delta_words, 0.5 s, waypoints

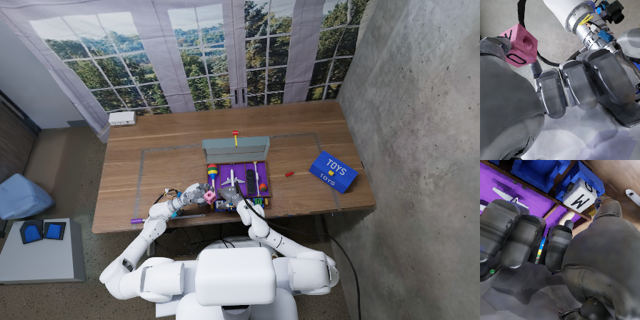R -95 1280 505, -28 96 -6, 7 -4 -100, 43, tips -48 -141 243, -45 -193 243, -15 -141 140, 8 -146 132, 23 -149 128. L -135 1063 443, 70 -44 -57, 68 15 72, 33, tips -63 139 232, -63 182 232, -27 144 136, -6 144 133, 13 147 129. Camera 1353, 0 86 51, 100 0 0

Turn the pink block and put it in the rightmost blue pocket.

R right 43 up 52 away 9 tipnear 10 cw 9 tipleft 26 open 3t500499500i500500500 L right 10 down 11 away 9 tipnear 3 ccw 5 tipleft 2 close 33t500500500i500500500r500500500l500500500
